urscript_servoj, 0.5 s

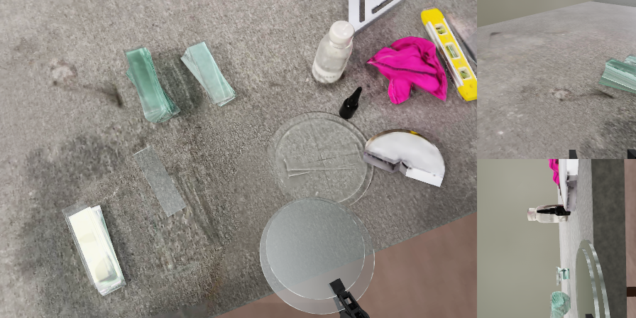R joints -40 122 -96 -43 -40 -90 110, 187 -175 4, 90 44 0, 0 0 -100, 8. L joints -1 -102 24 96 110 105 -123, 335 413 133, 75 -31 -58, -39 -92 -1, 62. Camera 148 -2 705, 36 -1 -93, 0 -100 1
servoj([-0.7004, 2.1305, -1.6833, -0.7512, -0.6926, -1.5664, 1.9227]) # right
rq_move(222) # right
servoj([-0.0258, -1.7857, 0.4228, 1.6839, 1.9130, 1.8240, -2.1469]) # left
rq_move(0) # left

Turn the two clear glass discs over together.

servoj([-0.8007, 2.1200, -1.7020, -0.9320, -0.7149, -1.5132, 1.9651]) # right
rq_move(255) # right
